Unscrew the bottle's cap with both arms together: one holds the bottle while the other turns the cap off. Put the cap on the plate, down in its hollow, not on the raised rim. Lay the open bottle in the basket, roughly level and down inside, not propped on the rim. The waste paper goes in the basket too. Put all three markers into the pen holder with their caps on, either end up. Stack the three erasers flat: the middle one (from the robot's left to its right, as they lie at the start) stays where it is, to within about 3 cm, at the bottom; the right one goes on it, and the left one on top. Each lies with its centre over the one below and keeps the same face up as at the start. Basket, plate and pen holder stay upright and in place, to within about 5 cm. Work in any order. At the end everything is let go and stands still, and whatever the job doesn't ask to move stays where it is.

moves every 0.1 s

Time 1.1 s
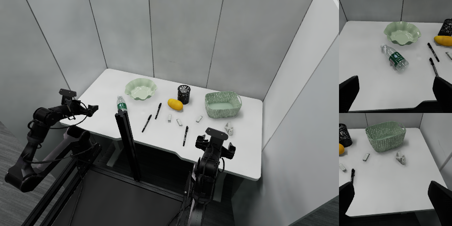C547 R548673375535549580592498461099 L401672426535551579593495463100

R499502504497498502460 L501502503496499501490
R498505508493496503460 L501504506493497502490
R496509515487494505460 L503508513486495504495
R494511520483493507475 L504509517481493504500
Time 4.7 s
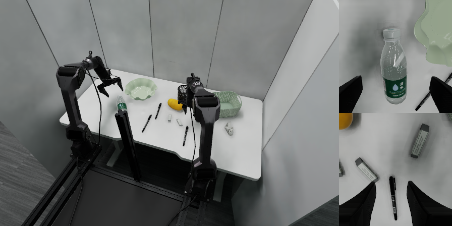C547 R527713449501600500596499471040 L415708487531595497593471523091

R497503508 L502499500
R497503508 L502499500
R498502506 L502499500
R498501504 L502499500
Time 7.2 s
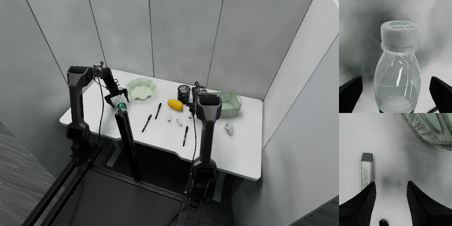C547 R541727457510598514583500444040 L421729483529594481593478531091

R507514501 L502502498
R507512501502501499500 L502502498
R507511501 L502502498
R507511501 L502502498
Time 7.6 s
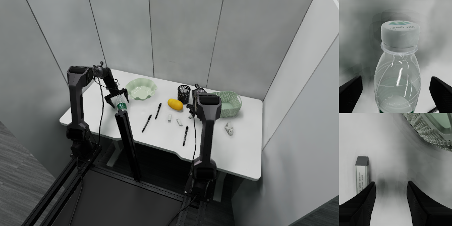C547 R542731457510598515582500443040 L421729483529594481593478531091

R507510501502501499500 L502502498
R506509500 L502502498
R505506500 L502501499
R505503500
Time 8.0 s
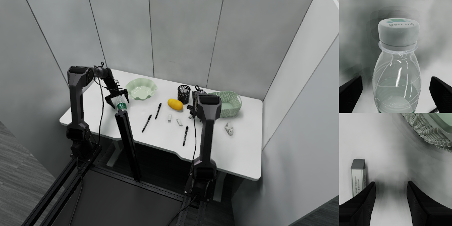C547 R542733457511598516582501442040 L421730482528594481593478530091

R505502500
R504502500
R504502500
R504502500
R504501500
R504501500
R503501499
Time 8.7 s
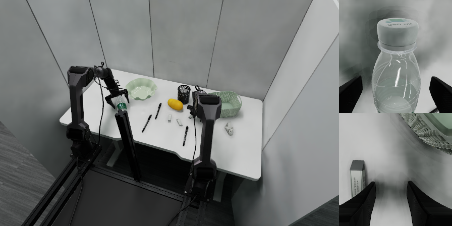C547 R543733457511598516582500442040 L421730482528594481593478530091

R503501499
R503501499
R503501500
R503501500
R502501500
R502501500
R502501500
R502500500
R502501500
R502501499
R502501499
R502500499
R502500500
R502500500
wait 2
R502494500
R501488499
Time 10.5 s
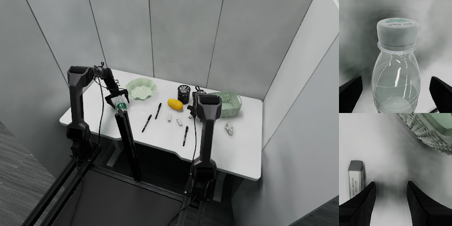C547 R543733457511598516582500442040 L421730482528594481593478530091

R497480503
R493472506500501499500
R484476514500502500500
R478484517500503500500
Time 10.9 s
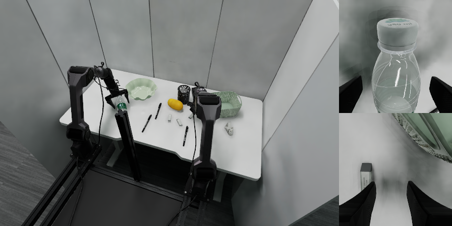C547 R541727460512598517581500441040 L421730482528594481593478530091

R481492514
R485504509
R489510506
R490511506499502500500
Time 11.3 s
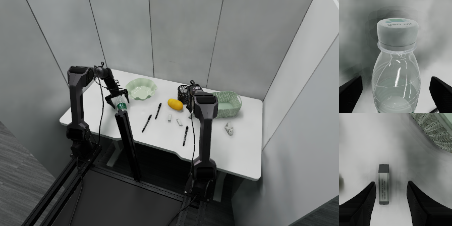C547 R537729464512598516579500439040 L421730482528594481593478530091

R492507505
R494505503
R496505502
R497506502
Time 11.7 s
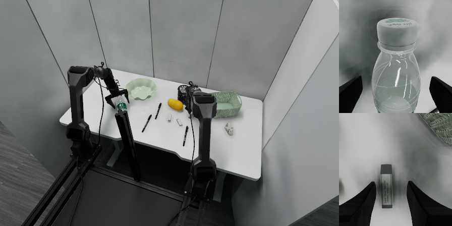C547 R536731464513598515578499438040 L421730482528594481593478530091

R497507502
R497507503
R497506502
R497504501
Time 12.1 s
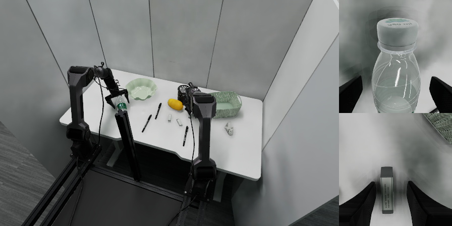C547 R536733465513598515578499438040 L421730482528594481593478530091

R497502501
R497501500
R497501500
R497500500
R497500500
R497500500
R497500500
R497500500
R497500500
R497500500
R498500500
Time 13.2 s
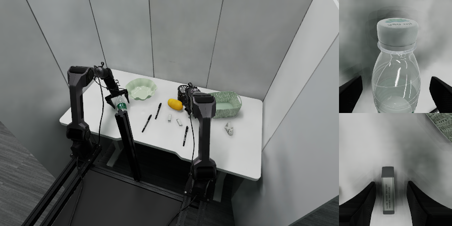C547 R535734465513598515579499438040 L421730482528594481593478530091

hold
hold
hold
R500500500500500500460 L500500500499500501460
R499500500500500500460 L500500499499500501460
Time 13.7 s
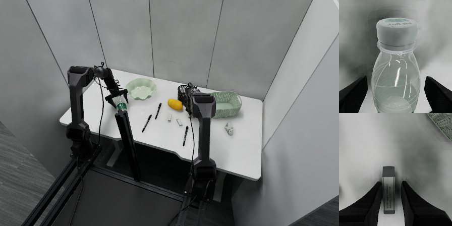C547 R535734465513598515579499438020 L422730482528594481593478530068

R499500500500500500475 L499500500499500500469
R500500500500500500486 L499500500500500500486
R500500499500500500486 L499500500500500500486
R500500499500500500486 L499500500499499500486
R500500500
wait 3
R499490499500498500490 L500489499501499501490
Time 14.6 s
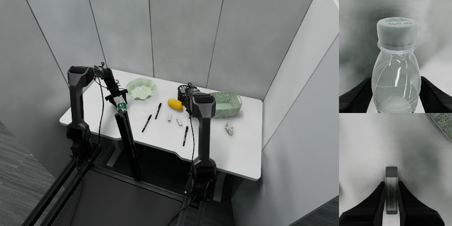C547 R535734465513598516579499438015 L422730482528594481593478530060

R498480498500497500490 L502479498
R492480494499490500490 L511471493509498502490
R486482490498483501490 L520467487515497503490
R481489488498478501490 L526473484520496502490
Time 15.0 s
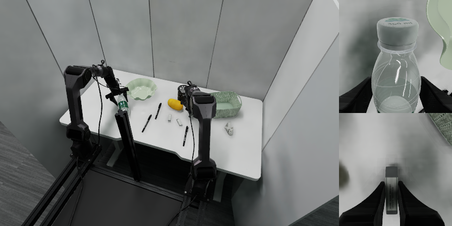C547 R533729463511598517586499448015 L425722479526596490593478530060

R480494486497476501490 L528479486523495501490
R480495487498476501490 L528483488524495498490
R480494490500475501490 L528483491525495496490
R479493491501475501490 L529482492524496493490
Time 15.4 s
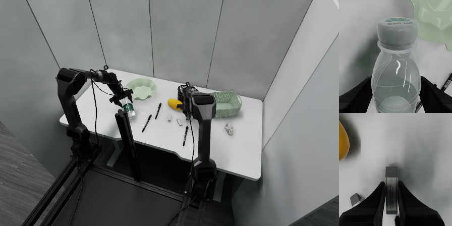C547 R527729458506599515596498474015 L434718472527595514591470528060

R479494492501476501490 L530481492524496491490
R479494491502476501490 L531479492524497488490
R479494491502476502490 L532478492524497486490
R479494491502476501490 L533477492522498484490
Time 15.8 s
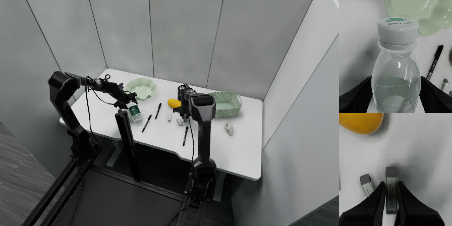C547 R520728455501599516600499501015 L444714466536587535587455522060

R479494492503476501490 L534475492521498482490
R479495492503476501490 L534473492520500480490
R479497492503476501490 L535472492518499478490
R485504495503482501490 L537471491516500475490
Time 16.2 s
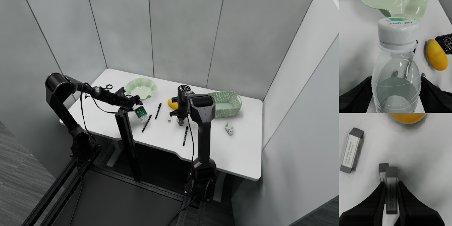C547 R514729451496598517596499527015 L453711461549572548577438514060

R490511498503489501490 L538470490516502475490
R495509500502495501490 L528474495512502481490
R497505501 L526476496510502482490
R497501501 L525478495508502483490
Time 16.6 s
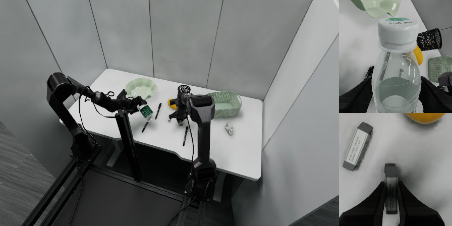C547 R513731451495598519594498534015 L461706458562557554564424507060

R497500501 L525479493508502483490
R497500501 L520480496507502486490
R498500501 L517481497506502487490
R498500501 L516482498505502488490
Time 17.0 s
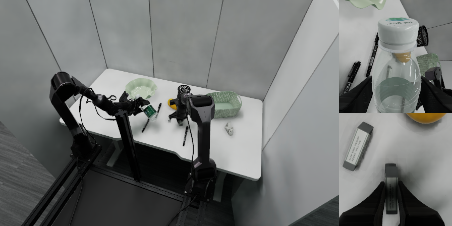C547 R513731451495598519594498534015 L465704455568548555556417503060

R498499501 L516483497505502488490
R498499501 L515483497505502489490
R498499501 L514482497505502489490
R498500501 L514482497505502490490
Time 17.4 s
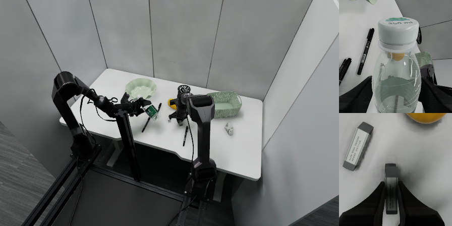C547 R513731451495598519594498534015 L468703454572543555550414502060

R498500501 L514482497505502490490
R498499501 L512484498505502491490
L509485499504502492490
L508486500504501493490
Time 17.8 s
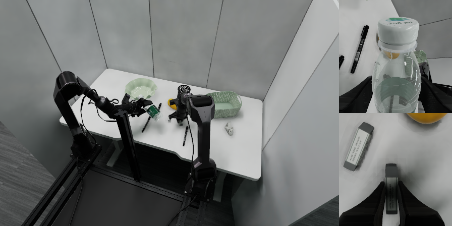C547 R513731451495598519594499534015 L470702453574540555547412501060

L507486500504501494490
L507487501504501495490
L506487502504501495490
L506487502504501495490
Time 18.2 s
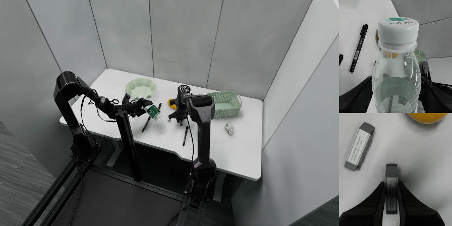C547 R513731451494598519594499534015 L470702453574539554546411501060

L506486502504501495490
L505486502504501495490
L506486502504501495490
L506486502504501495490
L505486502504501495490
L505486502504501495490
L506486502504501495490
L505486502504501495490
L505486502503501495490
L505486502503500495490
L505487502504500495490
L505486503504500495490
L505486502504501495490
L505486502504501495490
L505486502503500495490
L505486503503500495490
L505486503503500495490
L505486502504501495490
L505486503504500495490
R500500500500500500540 L505486503503500494490
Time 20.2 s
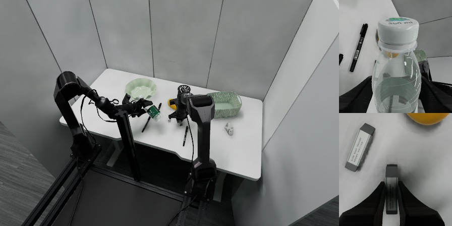C547 R512731451494598519594499534015 L470702452574539554547412501060

R500500500500500500540 L505486503503500494490
R500500500500500500540 L505486502504500495490
R500500500500500500540 L505486503504500495490
R500500500500500500536 L505486503504500495490
